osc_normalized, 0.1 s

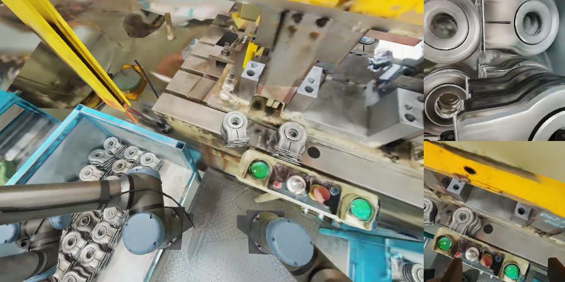R 154 -448 1013, 47 1 -88, 2 -100 0, 87. L 4 806 150, 9 26 -96, 32 91 28, 69. Camera 71 2 1055, 41 3 -91, 4 -100 -2

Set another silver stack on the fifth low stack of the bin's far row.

[0.000, 0.000, 0.000, 0.000, 0.000, 0.000, -1.00, 0.005, 0.024, -0.030, 0.000, 0.000, 0.000, 0.34]
